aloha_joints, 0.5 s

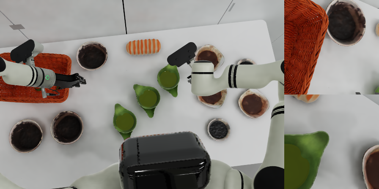R joints 60 83 19 91 51 -69 -125, 367 -234 83, 29 -21 -93, 40 -86 32, 22. L joints -66 -51 4 -81 16 -37 5, 346 203 180, 9 -47 -88, 16 -86 48, 22. Camera 98 12 1032, 21 -2 -98, -10 -99 0
[-1.157, -0.898, 0.078, -1.422, 0.287, -0.642, 0.092, 0.36, 1.050, 1.450, 0.336, 1.593, 0.887, -1.211, -2.180, 0.36]

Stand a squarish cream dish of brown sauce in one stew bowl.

[-1.157, -0.897, 0.078, -1.422, 0.287, -0.642, 0.092, 0.38, 1.198, 1.777, 0.073, 1.433, 0.653, -1.507, -2.119, 0.36]
